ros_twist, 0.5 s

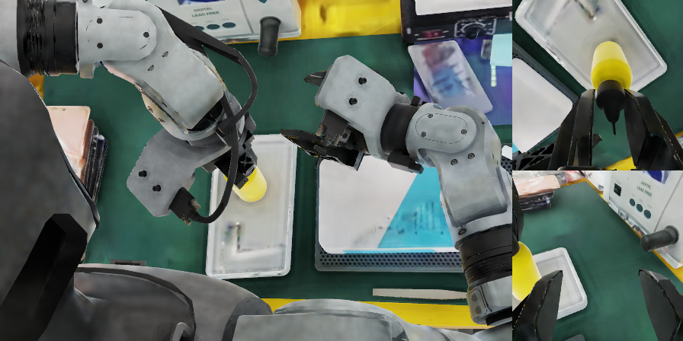R 257 -69 78, 33 89 -31, 94 -35 -1, 56. L 194 -9 88, -2 1 -100, 64 76 -1, 20. Camera 1 -196 698, 28 25 -93, 10 -97 -23

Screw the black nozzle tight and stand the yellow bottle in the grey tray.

right_twist: {linear: {x: -0.001, y: 0.000, z: -0.001}, angular: {x: 0.00, y: 0.00, z: 0.00}}
right_gripper: {position: 0.056}
left_twist: {linear: {x: -0.001, y: 0.000, z: 0.000}, angular: {x: 0.01, y: 0.00, z: 0.00}}
left_gripper: {position: 0.042}
